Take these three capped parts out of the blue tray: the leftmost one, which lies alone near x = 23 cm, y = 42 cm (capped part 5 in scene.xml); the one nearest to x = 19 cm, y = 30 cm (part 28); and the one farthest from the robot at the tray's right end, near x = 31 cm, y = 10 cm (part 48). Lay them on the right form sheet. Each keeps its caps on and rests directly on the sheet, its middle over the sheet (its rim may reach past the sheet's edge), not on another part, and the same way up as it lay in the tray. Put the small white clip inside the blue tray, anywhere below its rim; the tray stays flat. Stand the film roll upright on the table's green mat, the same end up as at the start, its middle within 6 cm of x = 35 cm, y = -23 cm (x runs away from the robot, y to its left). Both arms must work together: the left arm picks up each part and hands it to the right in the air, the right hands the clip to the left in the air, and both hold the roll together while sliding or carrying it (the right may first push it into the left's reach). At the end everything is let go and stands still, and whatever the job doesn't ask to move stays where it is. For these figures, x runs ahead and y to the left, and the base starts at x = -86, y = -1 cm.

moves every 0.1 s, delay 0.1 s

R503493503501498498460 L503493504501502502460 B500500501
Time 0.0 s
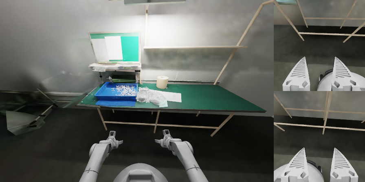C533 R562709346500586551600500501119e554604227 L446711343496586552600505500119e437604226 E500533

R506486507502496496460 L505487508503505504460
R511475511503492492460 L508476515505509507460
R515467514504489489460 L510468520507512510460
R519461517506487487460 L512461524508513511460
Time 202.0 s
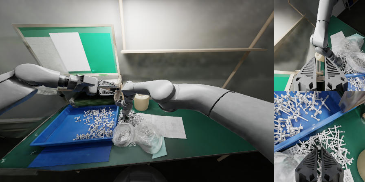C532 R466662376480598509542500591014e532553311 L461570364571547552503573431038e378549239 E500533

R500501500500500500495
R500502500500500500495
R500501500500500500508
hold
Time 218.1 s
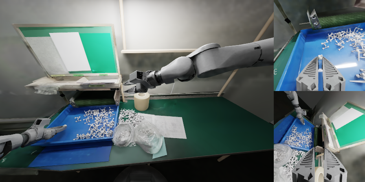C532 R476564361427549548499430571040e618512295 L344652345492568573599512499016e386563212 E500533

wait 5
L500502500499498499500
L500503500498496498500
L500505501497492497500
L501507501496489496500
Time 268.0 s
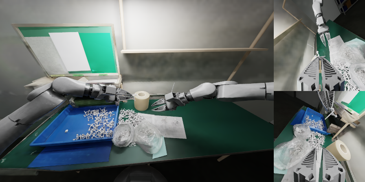C532 R524607362428563531495452588026e632526269 L488581360577545545498573432008e381560249 E500533

R455439500530485495500e500486499
R459443494526486496500e500488499
R464450491523488497500e500489499
R470457491519490498500e500491499
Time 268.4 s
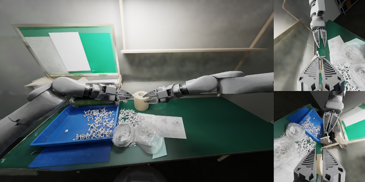C532 R505582360424552540475421556026e632521268 L488581360577545545498573432008e381560249 E500533

R478469491514493499500e500493499
R487481494509496499500e500496500
R494492497503498499500e500498500
R499498500
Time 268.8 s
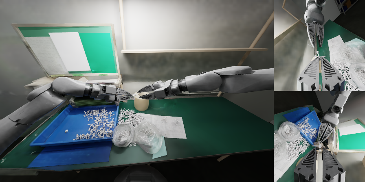C532 R500574357422547541471414543026e632519268 L488581360577545545498573432008e381560249 E500533

hold
R501502499
R500502499
R500502499
hold
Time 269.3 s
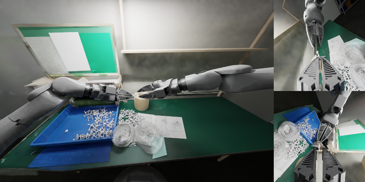C532 R500574357422547541471415543026e632519268 L488581360577545545498573432008e381560249 E500533

hold
hold
R495504505501501500500e497494509
R482512513503502500500e491483528
R477518511502502499500e487482535
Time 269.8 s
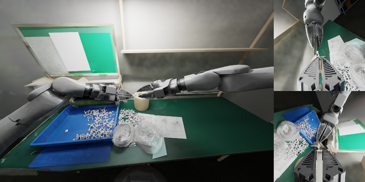C532 R497573361423545544472413541026e631517272 L488581360577545545498573432007e381560249 E500533

R485519500e491491522
R493510494 L502498498
R497501496 L503498498
L503498498
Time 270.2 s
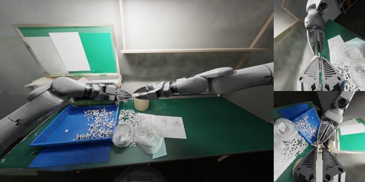C532 R493578361424547544471414541026e628514278 L487582361576546546497573432006e381560249 E500533

L502499498
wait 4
R499499499501500501495
R499499499501500501495
R499499499501500500492
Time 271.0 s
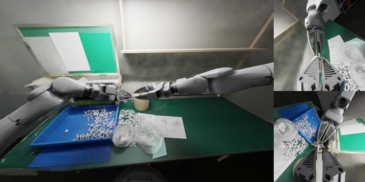C532 R493578361424547544471414541023e628514278 L487582360576546546497573432006e381560249 E500533

R499499500500500500492
R499499500500499500492
R499498500501499501494
R498497500501500501495
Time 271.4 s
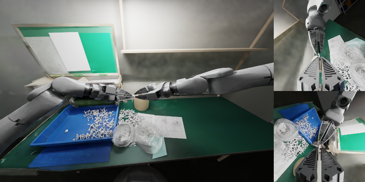C532 R493579361424547544471414542012e628514278 L487581361576545546498573432006e381560249 E500533

R498497500501500501495
R498496500501500501495 L501501498
R498495500 L501501498
R498495501 L501501498
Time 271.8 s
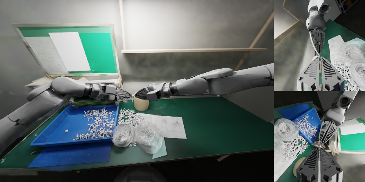C532 R494579361424547544471414542002e628514278 L487581361576545546498573432006e381560249 E500533

R498496500 L501501498
R499497500 L501501498
R499497500 L501501498
R499497500 L501501499
R499498500
R499498500
R499498500
R499498500
R499498500
R499498500
R499498500
R500498500500500500510
R501498499500500500510
R502499499500500500509
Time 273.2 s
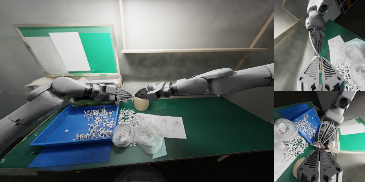C532 R493578361423546544471413541008e628514278 L488581360577545546498573432006e381560249 E500533

R503501499
R503502499500500499518
R502502499500500499518
R502503499499500499510
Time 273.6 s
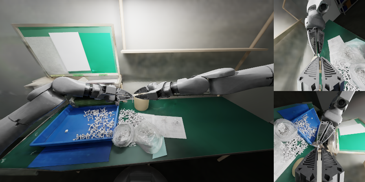C532 R493578361423546544472413541021e629515277 L488581360577545545498573431006e381560249 E500533

R502503500
R502502501
R502501501
hold
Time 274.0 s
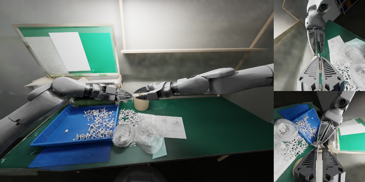C532 R494578361423547544471414541026e629515277 L488581360577545545498573432006e381560249 E500533

hold
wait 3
R500501500499499503500
R500502500498498505500
R501503501496495509500
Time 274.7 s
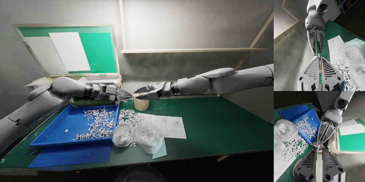C532 R494578360422546543472414542026e629515277 L488581360577545545498573432006e381560249 E500533

R502504502494493513500
R503506503492493515500
R503508501491492515500
R502508499494495509500
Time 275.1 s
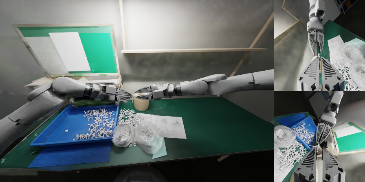C532 R495578362410532529485414548026e628521280 L488581360577545545498573432006e381560249 E500533

R502509499494496508500 L500500500500500500506
R500504500494494510500
R501506500495495508500
R498508498497498504500
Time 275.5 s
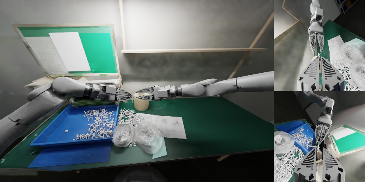C532 R496580362405524521491416554026e626525286 L488581360577545545498573432006e381560249 E500533

R496504499498499503500
R496501500
R496502501499499502500
R496501501
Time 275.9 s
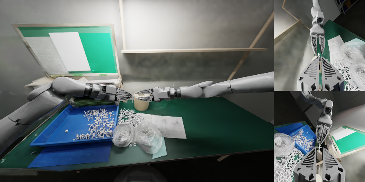C532 R495581362405522520492417555026e624527288 L488581360577545545498573432006e381560249 E500533

R497501500499499502500
R497500500
R497500501
R496500501
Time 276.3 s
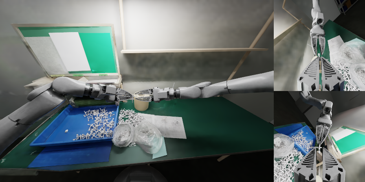C532 R494581362404521519493417556026e623528290 L488581360577545545498573432006e381560249 E500533

R496500501
R496500501
R496500502
R496500502
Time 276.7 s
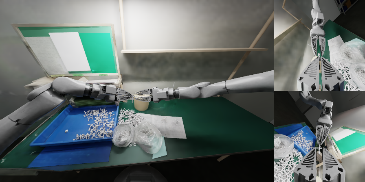C532 R493581362404520518493417556026e623528291 L488581360577545545498573432006e381560249 E500533

R496501501
R497501501
R498500501
hold
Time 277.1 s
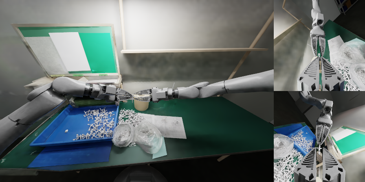C532 R492581362404520519493417556026e622528291 L488581360577545545497573432005e381560249 E500533

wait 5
R500500500500500500495
R500500500500500500495
R500500500500500500492
R500500500500500500492
R500500500500500500492
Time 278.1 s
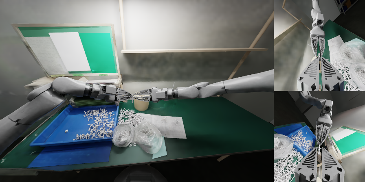C532 R492581362404520519494417556016e622528292 L488581360577545545497573432005e381560249 E500533

R500500500500500500495
R500500500500500500495
R500499500500500500495
hold
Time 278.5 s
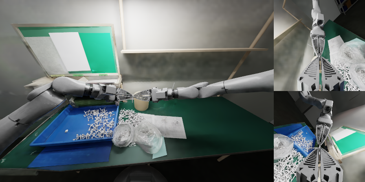C532 R492582362404520519493417556005e622528292 L488581360577545546498573432005e381560249 E500533

hold
hold
R500500500500500500506
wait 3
L500500499500500500521
L500500499500500500521
L500500500500500500514
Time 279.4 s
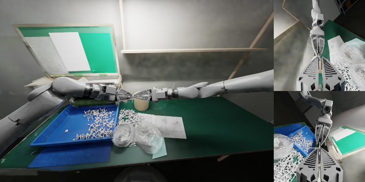C532 R492581362404520519494417556005e622528292 L488581360577545545497573431017e381560249 E500533

hold
hold
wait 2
L496496498
L492493496
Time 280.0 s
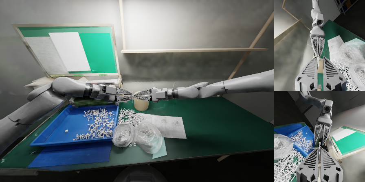C532 R492581362404520519494417556005e622528292 L487581360577545546497573432025e381560248 E500533

L488489491
L485486488
L488489489e496491486
L491493491e496489488
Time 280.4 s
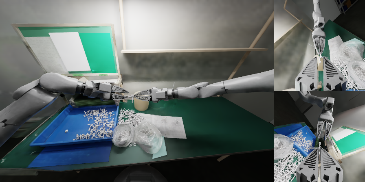C532 R492581362404520519494417556005e622528292 L482576357576545546498573432025e381559245 E500533

L495499496
L499501498
hold
hold
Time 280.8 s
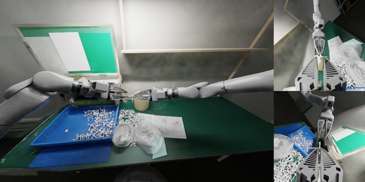C532 R492581362404520519494417556005e623528291 L480574356576545546498573432025e380557242 E500533

R511509504498502498500e502501497
R540535513493506495500e506505490
R580567520486511491500e511511481
R612590514480515488500e514516473
R633600497477517486500e515517467
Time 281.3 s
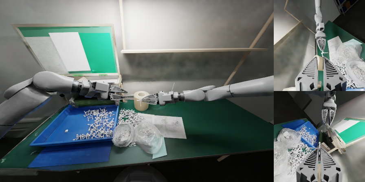C532 R512599368409532525492426567005e625530287 L480575356577546545497573431025e380557242 E500533

R584560493486511492500e509511478
R582553481487510493500e508510479
R598561463483511492500e508511474
R602563454483510491500e508511473
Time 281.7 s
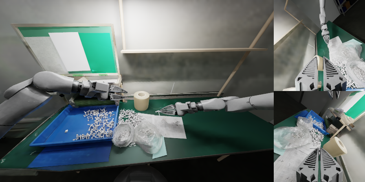C532 R552628364419551529495445583005e629535278 L480575355577545545497573431025e380557242 E500533

R563535468490506495500e504508482
R527515484495503498500e502503491
R507505494
R501501498
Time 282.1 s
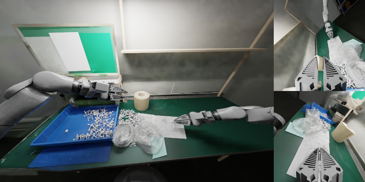C532 R574641354425560528498456590005e631538271 L480575355577545545497573431025e380557242 E500533

hold
hold
R500505499
R500508499
R500511499
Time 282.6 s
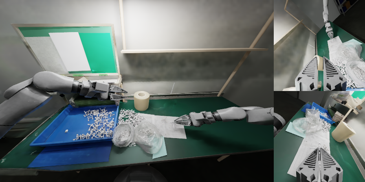C532 R575642354425560528499456590005e631538271 L480575355577545545497573431025e380557242 E500533

R500512499e499512498
R499513498e499513498
R503518493
R503517494
